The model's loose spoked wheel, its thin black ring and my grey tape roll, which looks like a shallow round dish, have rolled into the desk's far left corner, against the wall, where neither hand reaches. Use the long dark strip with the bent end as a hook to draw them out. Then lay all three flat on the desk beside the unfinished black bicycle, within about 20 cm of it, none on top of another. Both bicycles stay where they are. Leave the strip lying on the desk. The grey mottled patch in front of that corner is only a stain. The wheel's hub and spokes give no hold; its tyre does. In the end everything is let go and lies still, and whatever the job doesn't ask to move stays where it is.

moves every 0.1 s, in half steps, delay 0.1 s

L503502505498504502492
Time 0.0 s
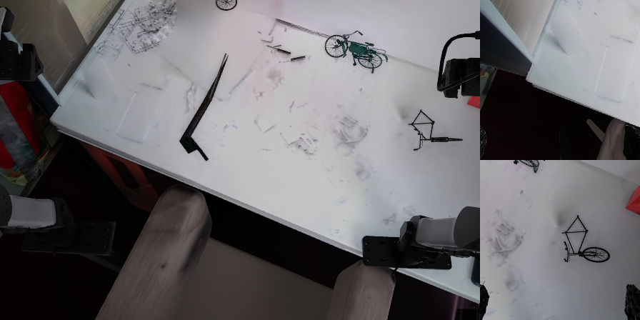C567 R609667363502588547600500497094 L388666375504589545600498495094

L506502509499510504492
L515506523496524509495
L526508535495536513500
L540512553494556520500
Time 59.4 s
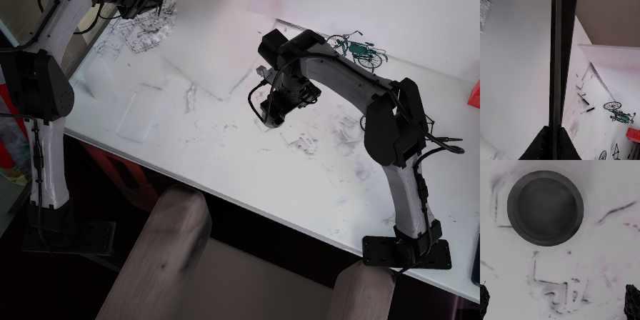C567 R529726381500600500580500560094 L449697447561568542567428519008

R435540553515494511500 L532562489
R455570536508496507500 L524548489498496500494
R481586516 L512518498
R493592508496500499500 L503494503504492499494
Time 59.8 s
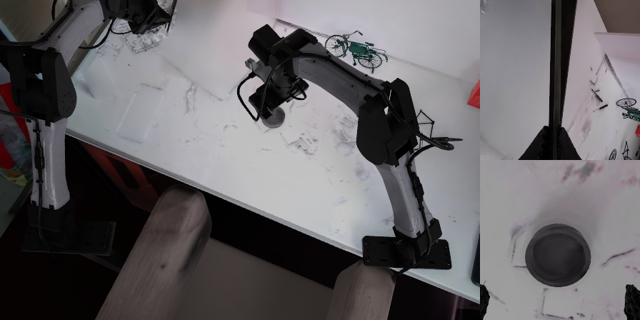C567 R521727387494599508578500562094 L453709444562569538568429520008

R500586498493500495500 L501488504504492499494
R503580495493500495500 L500490500502492500494
R503564495493500495500 L499498496498492502494
R501550496493500495500 L499502494497494503494
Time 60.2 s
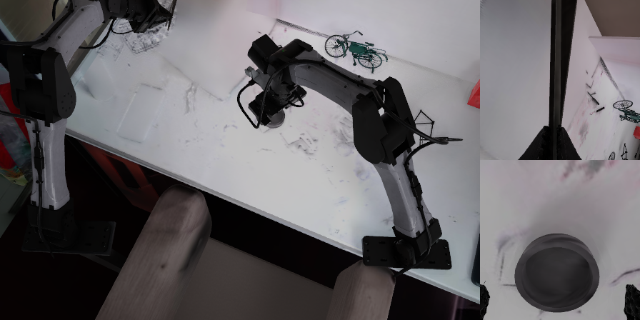C567 R521735387495600507579500562094 L453707445562567541567428517008

R498538500 L499502496497494503494
R498536498 L501502496
R498534498 L503502495
R498534500 L503502495
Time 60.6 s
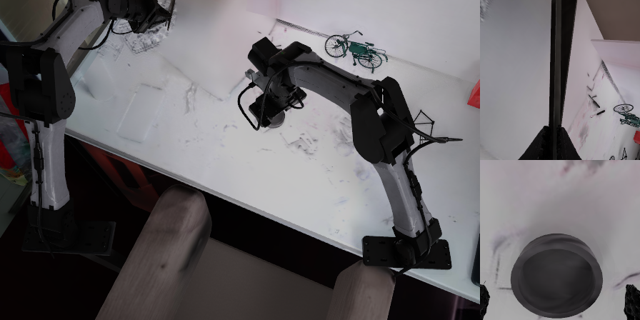C567 R522736386495600507579500562094 L453707445561568542567428520008

R498528500
R497512503
R495498505
R495492505
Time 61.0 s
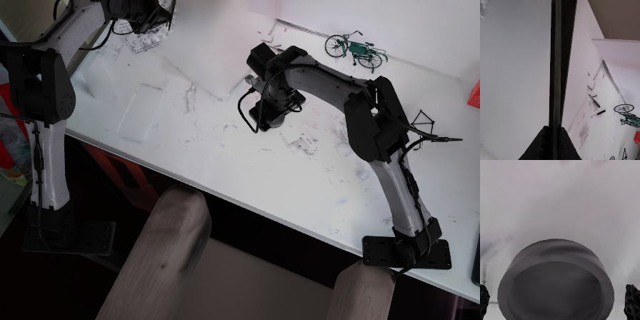C567 R522742386498600503579500562094 L453707445560568542567429521008

R496496501
hold
hold
R500498500500498502460 L500510502
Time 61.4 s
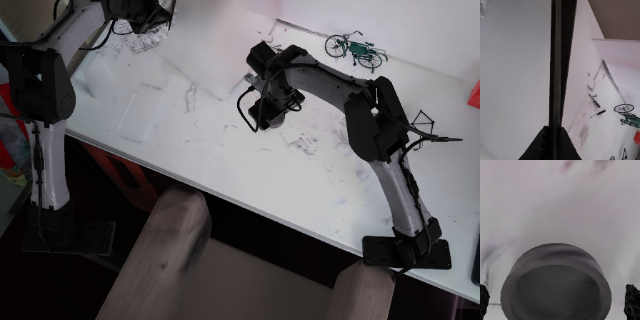C567 R522741386497600504579500562094 L453707445560568542567429521008

R500498498500498502460 L503518503
R500498498500500502475 L502528502
R500498498500498500488 L503534503
R506490491498500498488 L503534503
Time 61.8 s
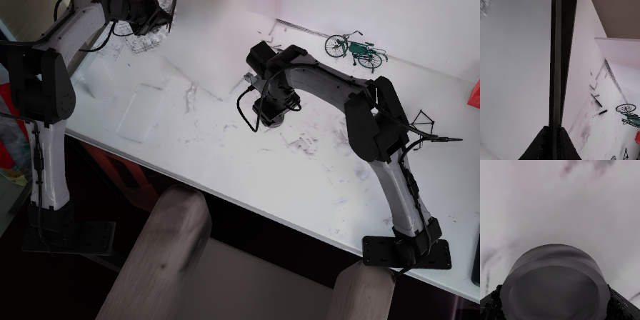C567 R521741387496600505579500562063 L453710444560569541567429521008

R511480485495500497488 L504528507
R509456486495500497490 L504518507
R510432488 L503514505
R503422495500500500490 L503512503
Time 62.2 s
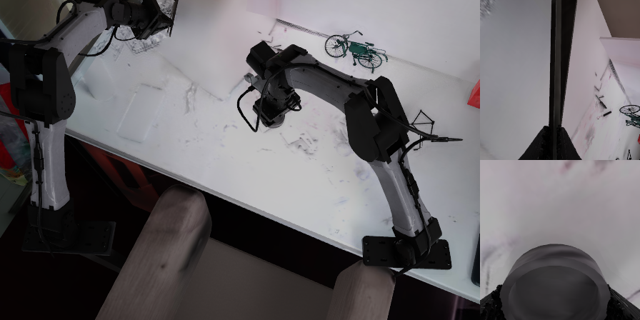C567 R522741387497600504579500562063 L453712444560568541567429521008

R498426500502500502490 L503512503
R503446495 L503512503
R507458492 L503512503
R508470488 L503512503
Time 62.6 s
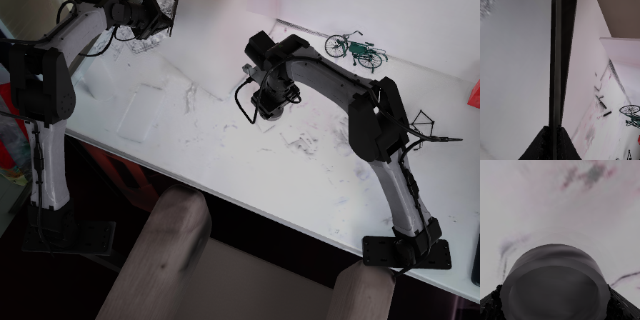C567 R520733388495600506579500562063 L453713444560568541567429521008

R508472488 L502510502
R506472491 L502510502
R505472493 L502512500
R502474498 L500510502
